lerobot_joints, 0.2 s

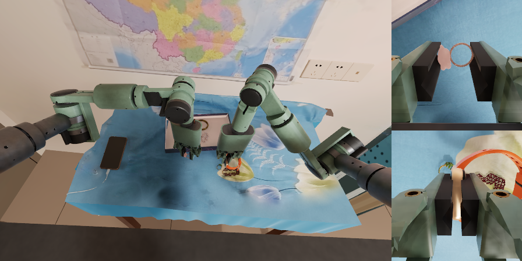R joints 146 -91 -116 -92 39 128 56, 454 -113 74, 5 3 -100, 8 -100 -3, 5. L joints 20 94 -19 -84 -65 96 -75, 474 32 64, 2 -1 -100, -35 -94 0, 25. Torso joints 572. Base. Head 0 52. Camera 106 0 690, 61 1 -79, 4 -100 2
{"right_j1.pos": 145.7, "right_j2.pos": -90.9, "right_j3.pos": -115.8, "right_j4.pos": -91.8, "right_j5.pos": 38.5, "right_j6.pos": 127.5, "right_j7.pos": 55.8, "right_grip.pos": 7, "left_j1.pos": 19.6, "left_j2.pos": 94.2, "left_j3.pos": -19.4, "left_j4.pos": -83.8, "left_j5.pos": -64.9, "left_j6.pos": 96.0, "left_j7.pos": -74.6, "left_grip.pos": 33, "t1.pos": 571.9, "forward.pos": 0.0, "left.pos": 0.0, "turn_left.pos": 0.0, "pan.pos": 0.0, "tilt.pos": 52.0}

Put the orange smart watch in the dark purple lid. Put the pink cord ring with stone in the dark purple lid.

{"right_j1.pos": 150.5, "right_j2.pos": -88.5, "right_j3.pos": -118.4, "right_j4.pos": -83.2, "right_j5.pos": 41.1, "right_j6.pos": 120.6, "right_j7.pos": 42.8, "right_grip.pos": 0, "left_j1.pos": 18.5, "left_j2.pos": 92.2, "left_j3.pos": -20.1, "left_j4.pos": -78.9, "left_j5.pos": -65.6, "left_j6.pos": 94.1, "left_j7.pos": -68.3, "left_grip.pos": 6, "t1.pos": 571.9, "forward.pos": 0.0, "left.pos": 0.0, "turn_left.pos": 0.0, "pan.pos": 0.0, "tilt.pos": 51.9}
